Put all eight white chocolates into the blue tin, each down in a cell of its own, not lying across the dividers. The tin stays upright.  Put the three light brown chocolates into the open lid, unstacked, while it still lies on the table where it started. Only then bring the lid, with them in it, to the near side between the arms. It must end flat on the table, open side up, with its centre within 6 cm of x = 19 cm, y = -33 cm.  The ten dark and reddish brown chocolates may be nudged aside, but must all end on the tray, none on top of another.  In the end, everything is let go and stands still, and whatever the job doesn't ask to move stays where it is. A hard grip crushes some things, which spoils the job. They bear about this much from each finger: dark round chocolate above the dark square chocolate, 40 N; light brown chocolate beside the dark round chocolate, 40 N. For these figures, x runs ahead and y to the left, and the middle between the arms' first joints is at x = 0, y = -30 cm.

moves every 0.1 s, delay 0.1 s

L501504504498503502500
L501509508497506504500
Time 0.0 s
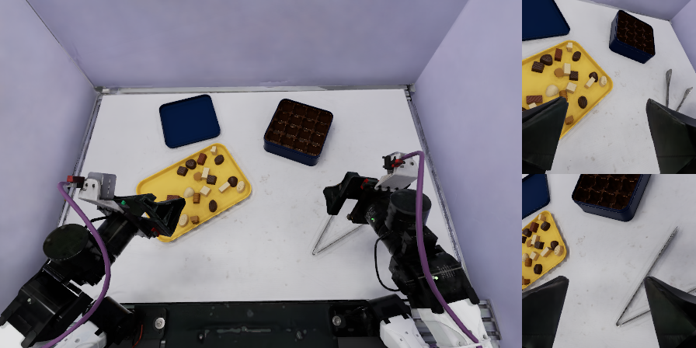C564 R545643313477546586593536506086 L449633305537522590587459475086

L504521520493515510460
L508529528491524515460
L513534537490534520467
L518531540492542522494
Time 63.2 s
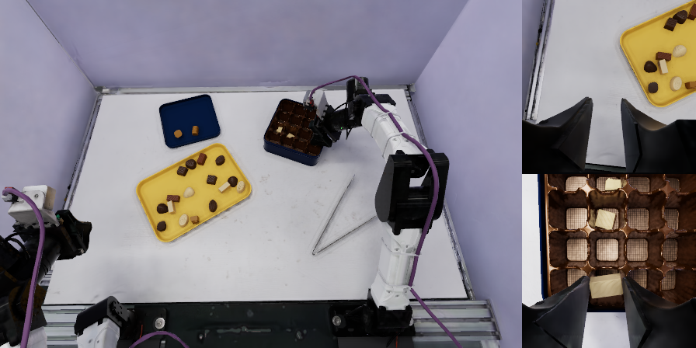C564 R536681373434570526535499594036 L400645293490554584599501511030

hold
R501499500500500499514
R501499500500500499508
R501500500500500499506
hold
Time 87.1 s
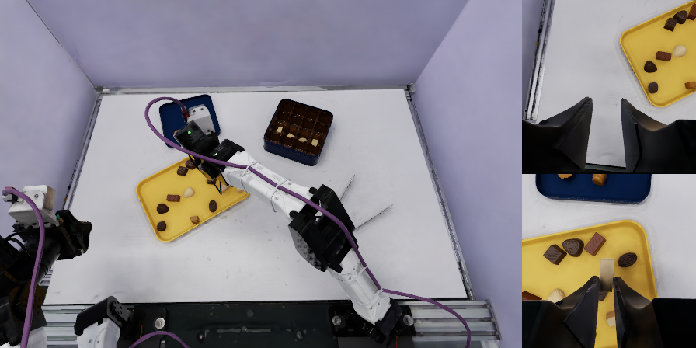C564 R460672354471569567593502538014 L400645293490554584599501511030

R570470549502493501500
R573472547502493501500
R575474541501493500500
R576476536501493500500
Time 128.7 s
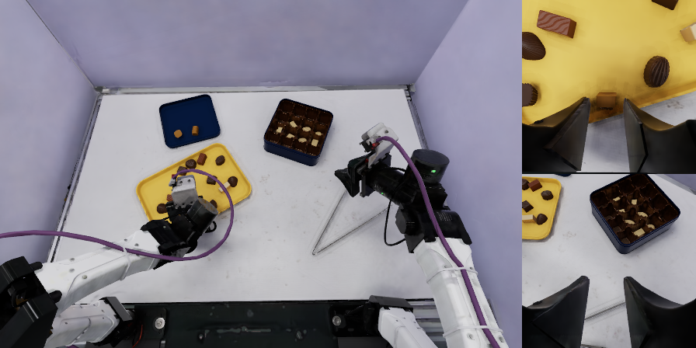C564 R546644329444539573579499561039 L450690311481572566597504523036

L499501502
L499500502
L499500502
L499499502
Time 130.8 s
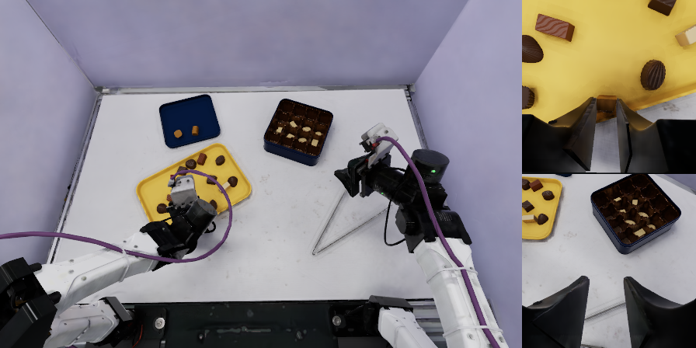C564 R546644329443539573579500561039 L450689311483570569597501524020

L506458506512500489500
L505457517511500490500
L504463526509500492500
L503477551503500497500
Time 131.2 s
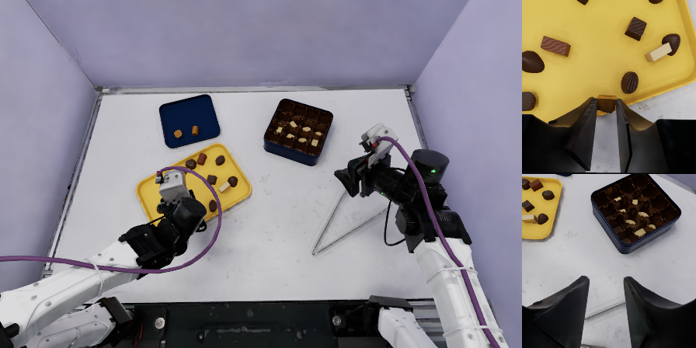C564 R546644329443539573579500561039 L452677314489563577596487524020

L507481574501502499500
L508486591498505501500
L506493595497507502500
L500495593496509503500
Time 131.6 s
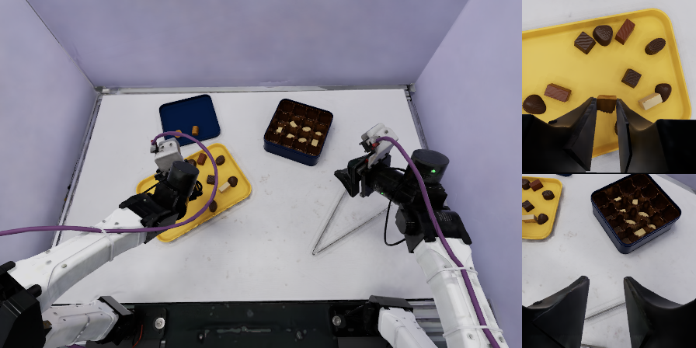C564 R546644329443539573579500561039 L448672335484563576595488530020

L496497592496509504500
L489498589495509504500
L483502585493509505500
L476508580491508505500
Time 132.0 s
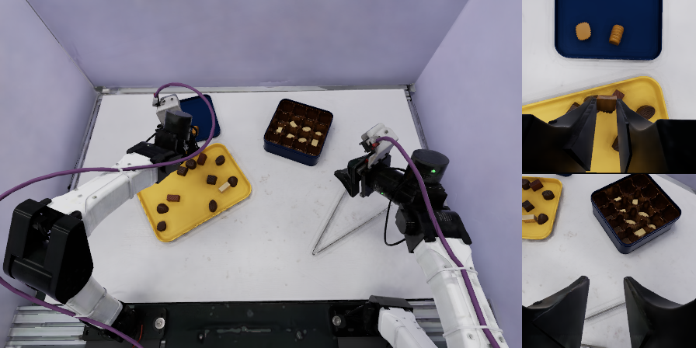C564 R546644329443539573579500561039 L442670365482564575595492530020

L472514576490508506500
L473523564490508505500
L475531553490508505500
L485538532490508503500
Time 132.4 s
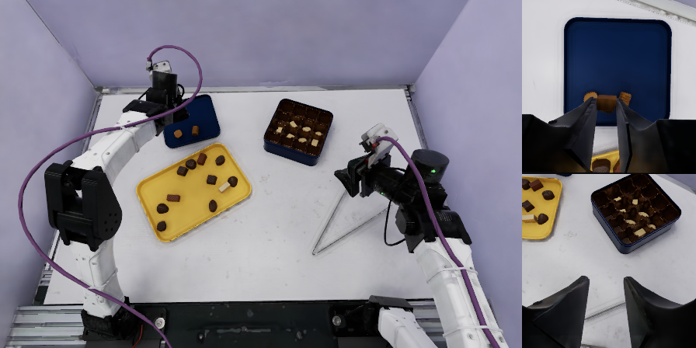C564 R546644329443539573579500561039 L431671390479566572595497530020

L494538519492507502500
L502534507494507501500
L506526506497506500500
L508521508499506499500
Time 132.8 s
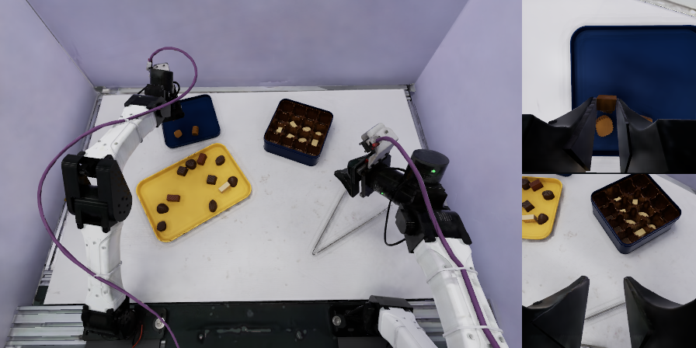C564 R546644329443539573579500561039 L425681396477570567596503529020

L508522509500505498500
L508524510501505498500
L508525510501505498500
L507521508501504498500
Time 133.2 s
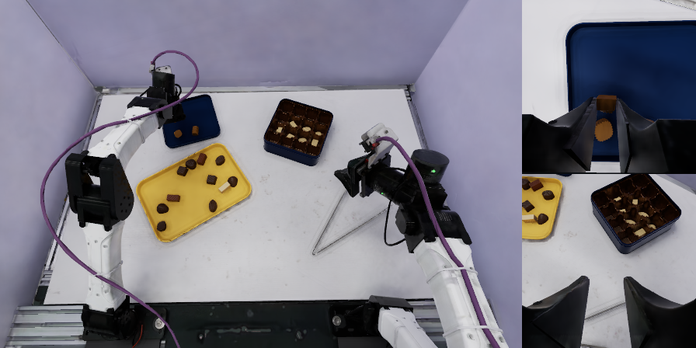C564 R546644329443539573579500561039 L425684396478571567596503528020

L507518507500504498500
L507515506500504498500
L507514506500504498500
L507513506500504498500
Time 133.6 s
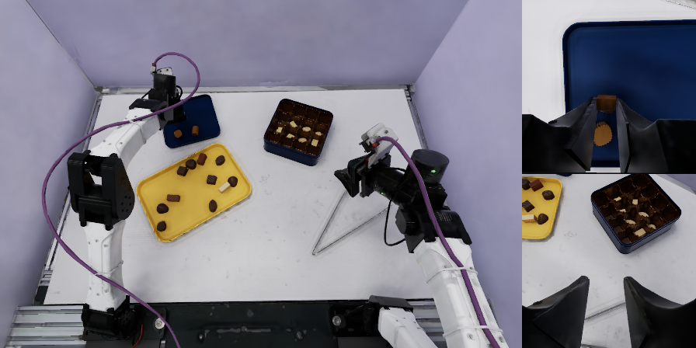C564 R546644329443539573579500561039 L425686397478571567596503528020

L507513506500504498500
L506511505500504499500
L504506504501503499500
L502497504
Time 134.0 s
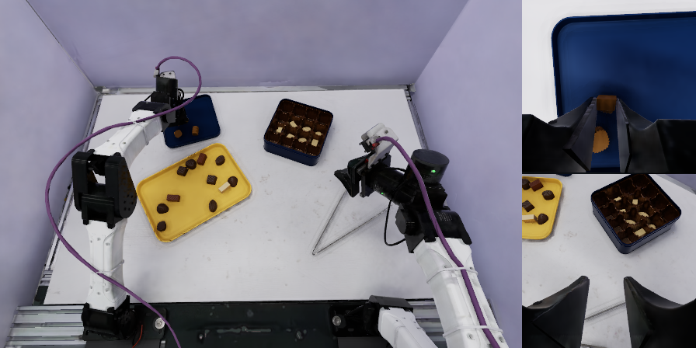C564 R546644329443539573579500561039 L426690397481572567597502526020

L501495503
L500497501
L500497500
L499498499
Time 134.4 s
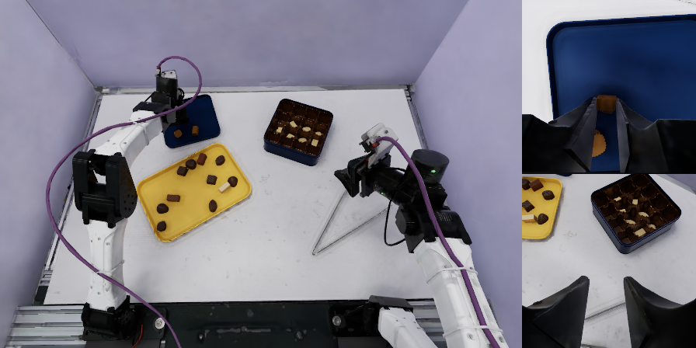C564 R546644329443539573579500561039 L427690398482571568597501524020

L499498499
L499498499
L499498499
L499498499
L499498499
L500498499
L499498499
hold
L499498499500499500514
L500498500500500500512
L500497500500500500510
L499497500
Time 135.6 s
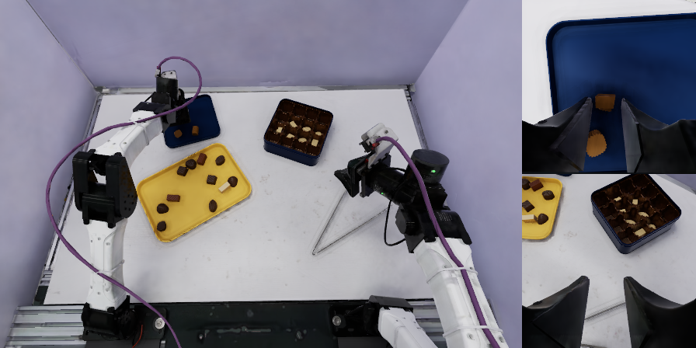C564 R546644329443539573579500561038 L427690398482571568597501524032

L500497500
L500497500
L500488501502500500500
L500480502503500500500
L501465503506500499500
L501450504509500499500
L514445493510506499500
L526447482510511499500
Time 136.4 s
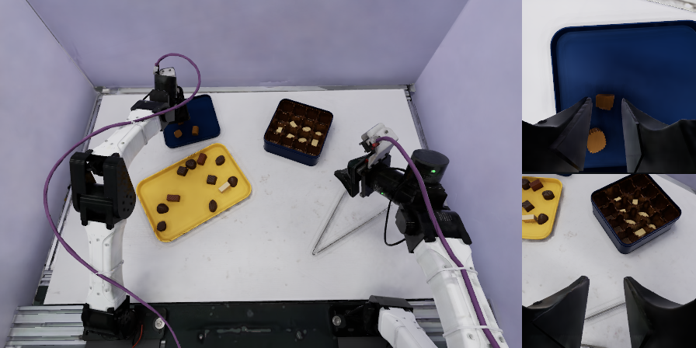C564 R546644329443539573579500561038 L427685398482569570597500524032

L546462461508522499500
L566473451507531499500
L576483440506538499500
L578485437507541498500
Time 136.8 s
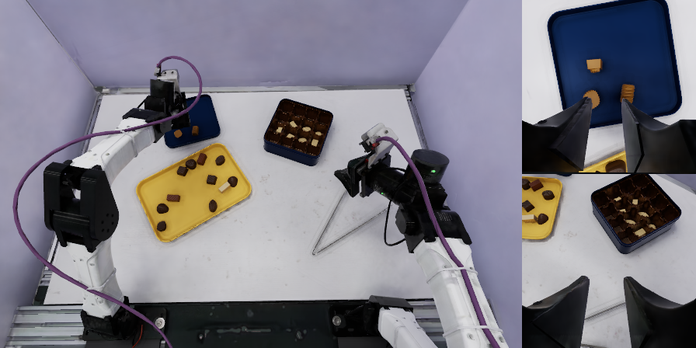C564 R546644329443539573579500561038 L436676384494567574600501508032

L570486434508543498500
L564486431509544497500
L558488428508545497500
L555490425508546497500
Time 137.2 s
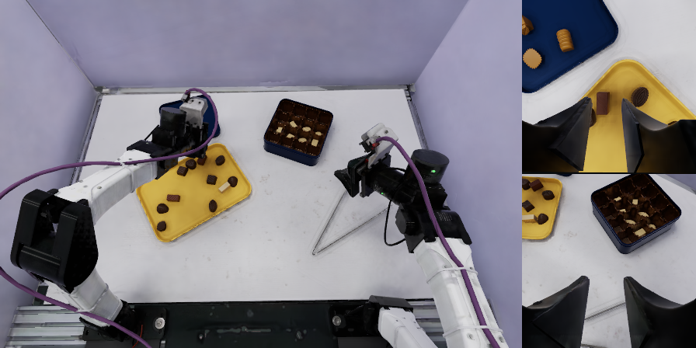C564 R546644329443539573579500561038 L455675360522567571595501470032

L548494431507542497500
L541500437506539497500
L531509457505530497500
L525517472504522497500
